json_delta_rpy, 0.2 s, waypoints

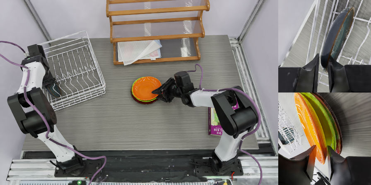R 353 -51 49, 51 59 -63, -41 -47 -78, 20. L 370 487 117, 27 43 -86, 57 -79 -22, 13. Camera -154 5 958, 49 3 -87, 0 -100 -4

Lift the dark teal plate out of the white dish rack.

{"right": {"position": {"x": -3.7, "y": -4.6, "z": 0.8}, "rotation": {"roll": -0.3, "pitch": 0.2, "yaw": -0.3}, "grip": 0.23}, "left": {"position": {"x": -0.9, "y": 3.0, "z": 11.3}, "rotation": {"roll": 0.6, "pitch": -0.1, "yaw": 0.5}, "grip": 0.00}}
